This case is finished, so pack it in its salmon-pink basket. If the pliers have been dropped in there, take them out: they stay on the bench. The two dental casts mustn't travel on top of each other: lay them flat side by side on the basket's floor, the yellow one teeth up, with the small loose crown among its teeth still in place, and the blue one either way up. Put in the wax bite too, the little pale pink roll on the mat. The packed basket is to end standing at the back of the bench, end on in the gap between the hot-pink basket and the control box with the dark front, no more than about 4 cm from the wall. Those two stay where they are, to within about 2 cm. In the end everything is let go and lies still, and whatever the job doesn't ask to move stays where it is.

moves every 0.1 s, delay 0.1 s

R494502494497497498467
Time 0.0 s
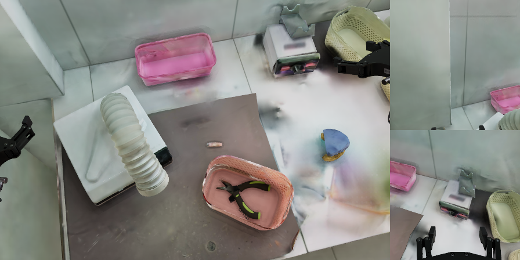C566 R579642349464561571588498547071e642630241 L420641313504527596600497496071e454666195

R488505489494493497467
R477508480490486493478e517456517
R470512471485482489494e520434527
R468514467484480485500
R467513467485478484500
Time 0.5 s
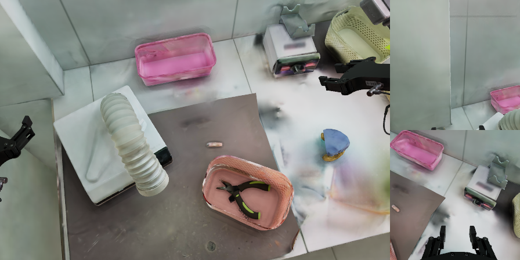C566 R568647338458577549576500565039e646615249 L420641313504527596600497496071e454666195

R460511466487479485500
R457515460487478482500e480435553
R452522450489481481500e475445554
R448527443491484481500e468452556
R446532438494486481500e461459558
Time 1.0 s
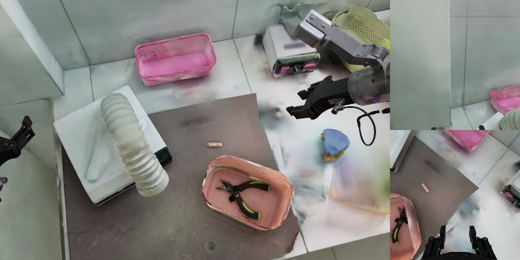C566 R553653327458586528561503579039e643604263 L420641313504527596600497496071e454666195

R447534438496488482500e453466558
R452531444499490484500e447475553
R456525455500491490500
R464519467499494495500
R472516472499495496500
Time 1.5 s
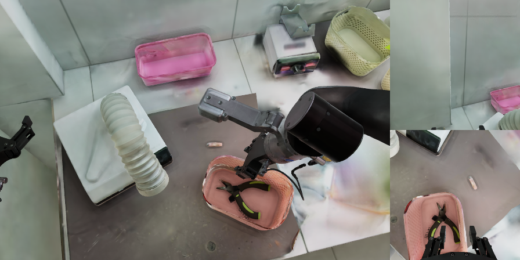C566 R526667301475596516547498588039e621593288 L420641313504527596600497496071e454666195

R483511484500497497500
R490506490e482492508
R496503497e491491504
hold
hold
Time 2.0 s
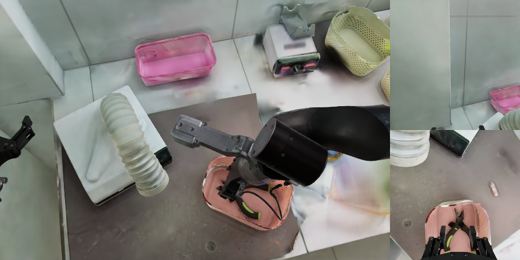C566 R519671294478596514544497590039e611591294 L420641313504527596600497496071e454666195

hold
hold
R502508504500501499500
R504517506500503499500
R504527503
R502532499
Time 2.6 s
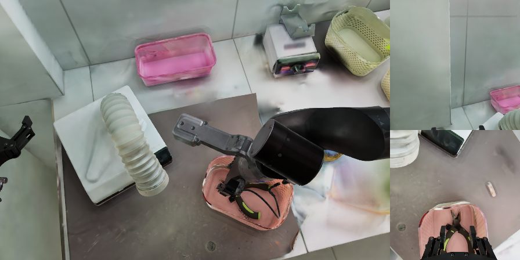C566 R520676296478596516546496589039e610593294 L420641313504527596600497496071e454666195

R502533497
R502532497
R502527497
R501521497
R500516498
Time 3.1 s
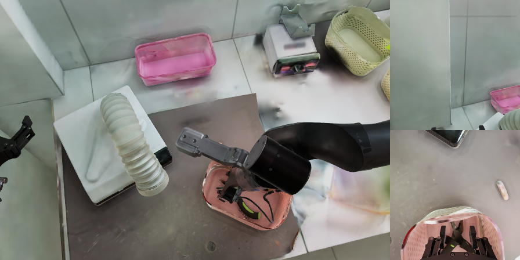C566 R520690296479596515546496589039e609601294 L420641313504527596600497496071e454666195

R501515498e501513498
R501509498e502510498
R501504498
hold
hold
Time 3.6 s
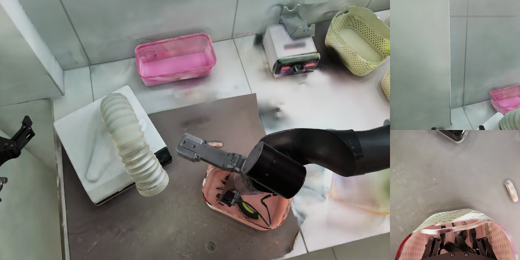C566 R520694296479597515546497589039e609605294 L420641313504527596600497496071e454666195

hold
R501500500500500500471
R501500501500500500471
R501500500500500500481
R500500499499500500486
R500500499499500500486
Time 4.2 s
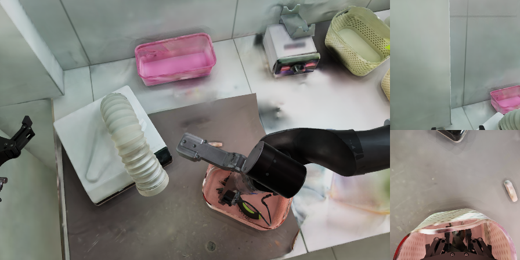C566 R520694296479597515546496589024e609605294 L420641313504527596600497496071e454666195

R500500500500500500486
R500493500
R500487499
R499478500
R499473500
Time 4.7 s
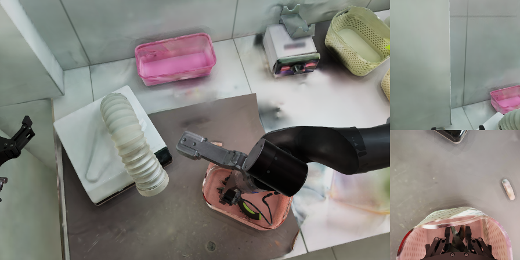C566 R520691296479597514546497589024e609604294 L420641313504527596600497496071e454666195

R499477502
R499483501
R500491500
R499496500
hold
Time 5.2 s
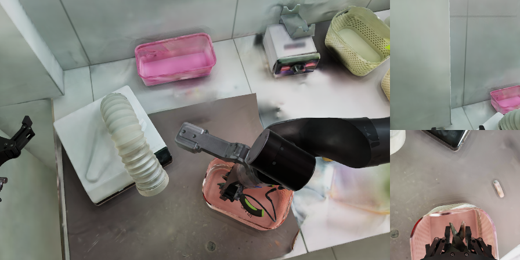C566 R520683296479597515546497589024e610599294 L420641313504527596600497496071e454666195

hold
R500490500
R500482500
R498469500
R497460499
R480470487501494501490
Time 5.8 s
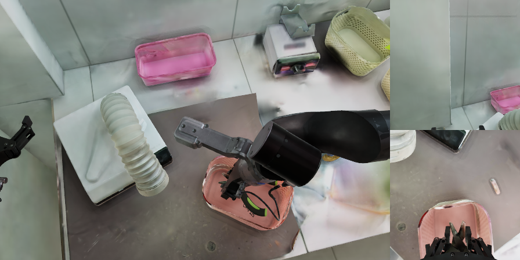C566 R520675295479597513546498589024e609595295 L420641313504527596600497496071e454666195

R465485474501488501490
R457496461500485500490
R455498461501485500490
R455504460500484501490
R456509461500484501490e444502504
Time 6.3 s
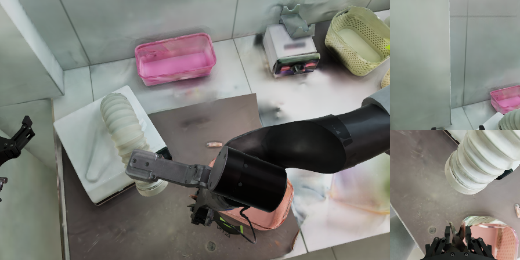C566 R502669280476597510526497596024e591591300 L420641313504527596600497496071e454666195

R462524464500487500490e448513501
R468536470500490499490
R479539475498493499490
R485534481499494499490
R492528489
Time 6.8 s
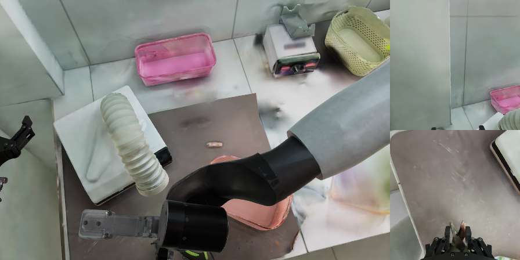C566 R485683267474596506507496600024e570600300 L420641313504527596600497496071e454666195

R497524493
R499519497e500519497
R500515497e502517497
R500512498
R501510499
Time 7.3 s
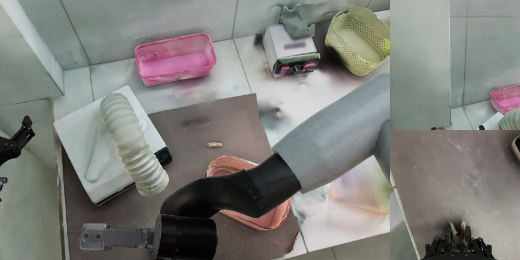C566 R484692264475597505505496600024e567608299 L420641313504527596600497496071e454666195

R501506499
R500502499
hold
hold
hold
R500501500500500500514
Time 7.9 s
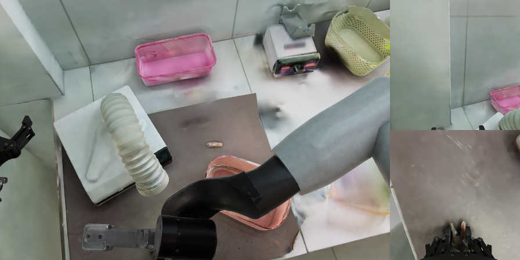C566 R484694264475597505505496600024e567610298 L420641313504527596600497496071e454666195

R500501500500500500513
R500500500500500500510
hold
hold
hold
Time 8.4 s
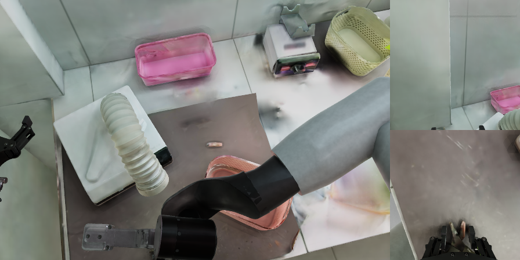C566 R484694264475597505505496600035e567609298 L420641313504527596600497496071e454666195

hold
R500491499
R500482499
R504472507
R510467513
R522468530500500500489
R531472542500499499489
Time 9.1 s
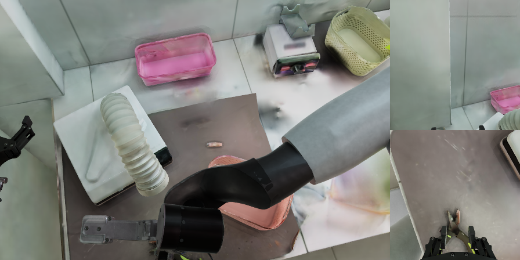C566 R487683267475597503505498600034e572603300 L420641313504527596600497496071e454666195

R536475550500500498492
R535476549500500498500e547477498
R531480552500500498500e541483495
R529483557500500498500
R522490560499501498500
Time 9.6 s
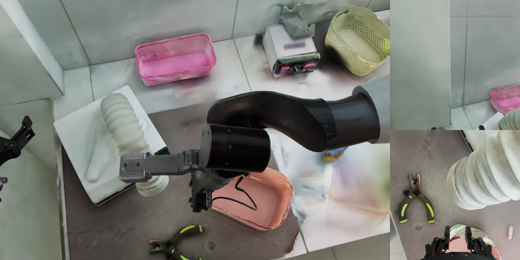C566 R504672290478598501501499600025e593593300 L420641313504527596600497496071e454666195

R519495564500500497500e507472496
R517499559
R517500556501501497500
R513502539
R510502526e493481498
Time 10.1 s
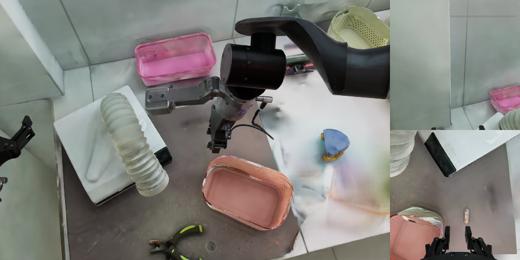C566 R512671318482598500500500600025e597583298 L420641313504527596600497496071e454666195

R506501511e495486498
R504499507
hold
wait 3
R500508500
R500515500
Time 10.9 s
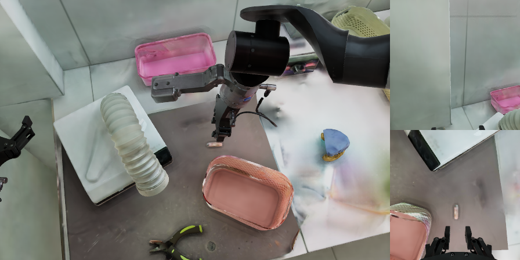C566 R514672322482598500501500600025e595579298 L420641313504527596600497496071e454666195

R501529498
R501538499499499500500e491515504
R502540497e490516504
R502537499
R501528498
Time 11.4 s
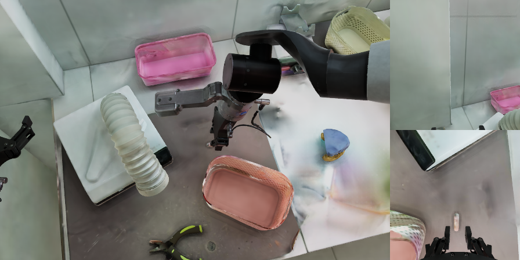C566 R514687323482598500500500600025e592585299 L420641313504527596600497496071e454666195

R501521498
R501514500
R501512499
R500507500
R500503500
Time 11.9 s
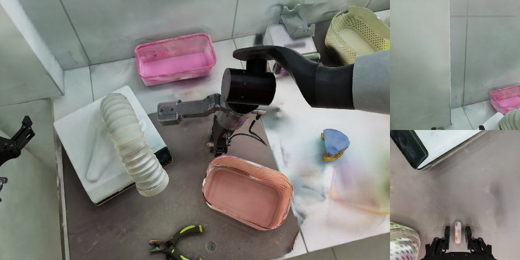C566 R514695322482598499500500600025e591590300 L420641313504527596600497496071e454666195

hold
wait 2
R501501500500500500492
R501502499500500500492
R500502499500500499485
R500501499500500500489
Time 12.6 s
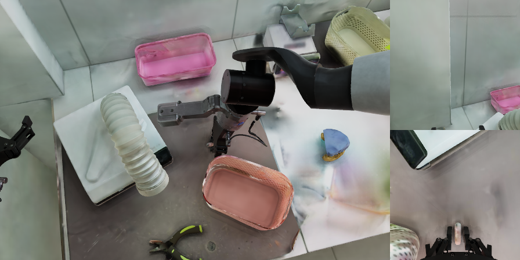C566 R514696322482598500500500600016e590590300 L420641313504527596600497496071e454666195

R500500500500500500495
hold
hold
hold
R501493500
R501487500
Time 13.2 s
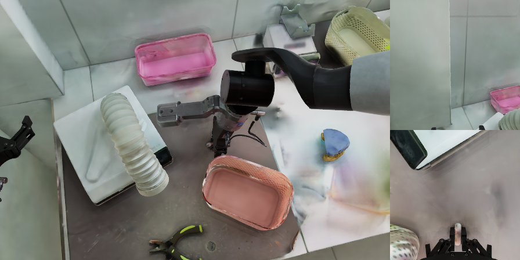C566 R514696322483598500500500600010e590590300 L420641313504527596600497496071e454666195

R500479500
R499474499
R499477500
R499483500
R500491500
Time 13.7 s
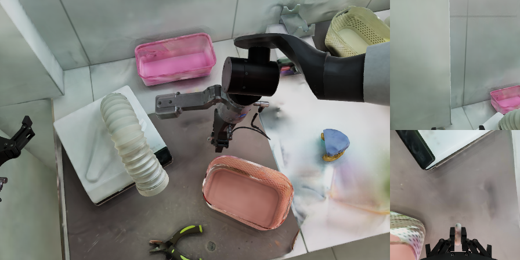C566 R515686322483599500500500600010e592585299 L420641313504527596600497496071e454666195

R499496500
hold
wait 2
R500491499
R500483499
R500471498
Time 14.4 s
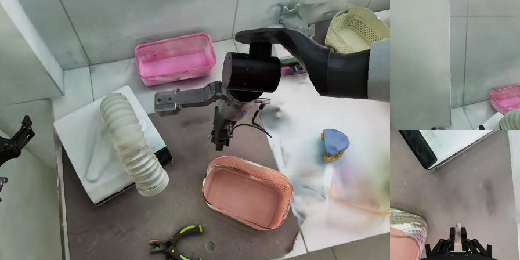C566 R515683322483599499500500600010e593582299 L420641313504527596600497496071e454666195

R501463497
R503469488501490501500
R506479480501481501500
R510491470500475499500e505477491
R511497466500472499500e505481492
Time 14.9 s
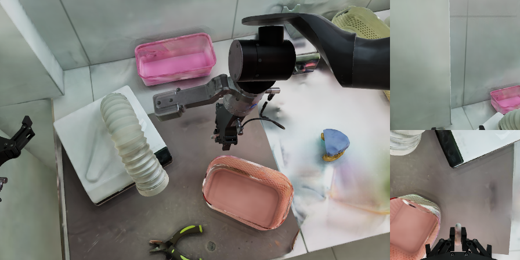C566 R516670317482598497486500599010e596574296 L420641313504527596600497496071e454666195

R512500462500471500500
R512500462500471500500
R513499462500471500500
R512499462500471500500
R512500465500474499500
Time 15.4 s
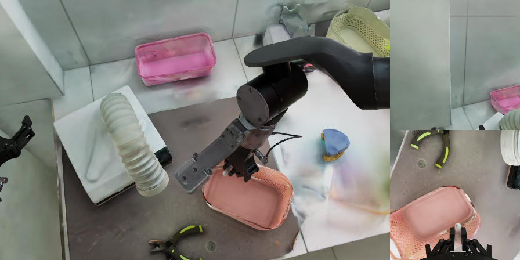C566 R521669297487598489434500575010e599566293 L420641313504527596600497496071e454666195

R511500466500475499500e504500499
R507500476499482500500e505504500
R503500484498490501500
R502500494500496500500
R501500497
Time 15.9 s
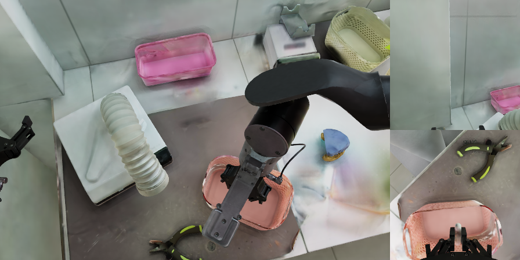C566 R525669285491598485414500550010e600565292 L420641313504527596600497496071e454666195

hold
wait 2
R500509499
R500518499500501500500
R501530498
R500536499499502500500
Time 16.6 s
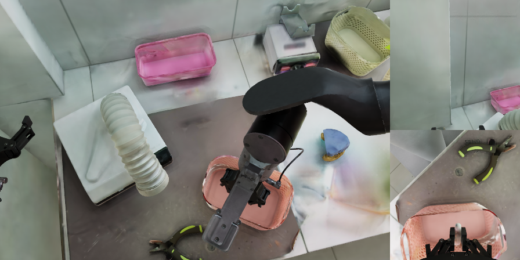C566 R525674285491599485413500550010e599568293 L420641313504527596600497496071e454666195

R501534499e496528511
R502530499e498528509
R500526498
R500523499
R501518499
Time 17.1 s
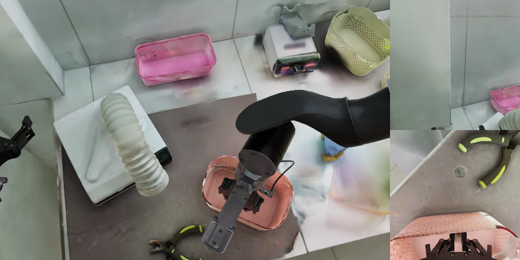C566 R525689285491598485414500551010e596578297 L420641313504527596600497496071e454666195

R501514500
R500512501e502515502
R500510500e503515502
R500506499
R500502500
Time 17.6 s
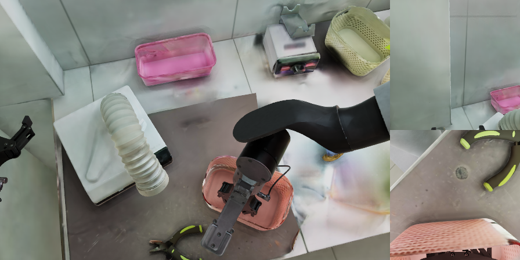C566 R525695284491598485414500551010e595583298 L420641313504527596600497496071e454666195

R500501501
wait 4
R501500501500500500504
hold
hold
hold
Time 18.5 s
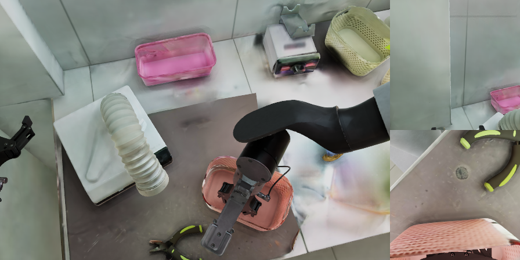C566 R525695284491598485414500551012e596584298 L420641313504527596600497496071e454666195

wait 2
R500491501
R500483500
R498473499
R499467499
R501455503
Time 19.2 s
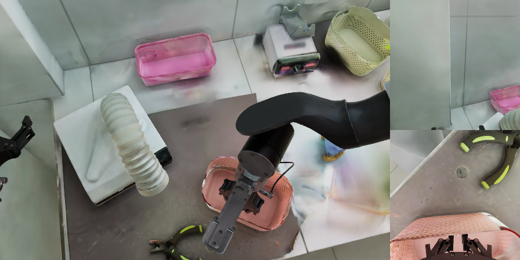C566 R525688284492598484414501551013e598580297 L420641313504527596600497496071e454666195

R504446505
R522463518504493498540e526483486
R541483529506486495540e527489486
R550496531505485493540
R551501533505486494528
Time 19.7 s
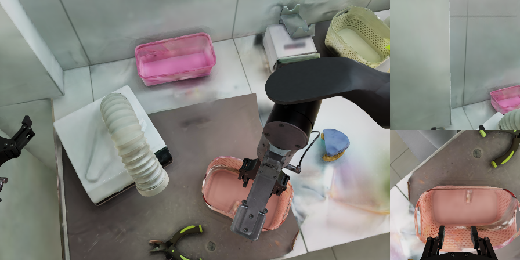C566 R537671292499599488408504539049e609571290 L420641313504527596600497496071e454666195

R552503533505487494516
R552503533505487494506
R551502533506487495500
R551503533506487495500
R550503530506488496500e532517481
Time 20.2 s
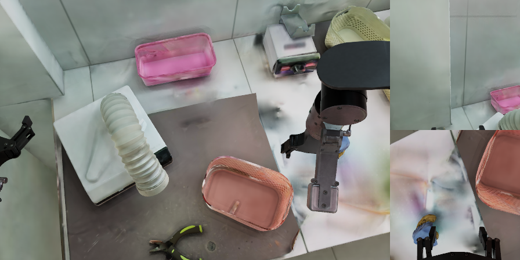C566 R564673309512599500401511513070e622571282 L420641313504527596600497496071e454666195

R548503530506488496500e534523479
R537504521504492498500
R528503516503494499500
R515502509502496500500
R507500505
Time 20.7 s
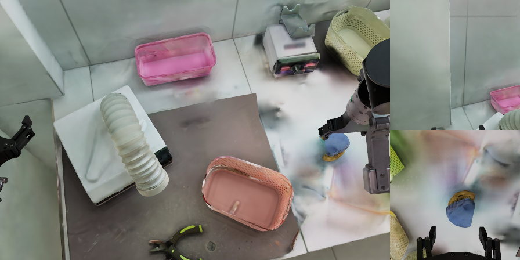C566 R584674321516598512402517496070e634578274 L420641313504527596600497496071e454666195

R502500501e504507498
Re503507499
hold
hold
hold
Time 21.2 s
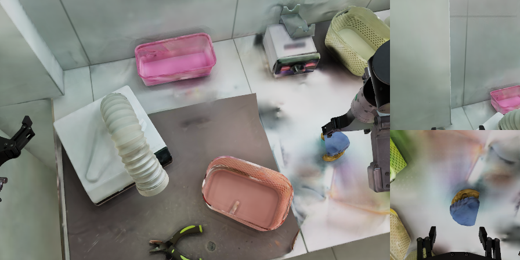C566 R585674322516598512401516496070e634579274 L420641313504527596600497496071e454666195

hold
R497506499495504495500
R494511498490508490500
R493517500489508489500
R495521500490508491500
R500521499494505495500
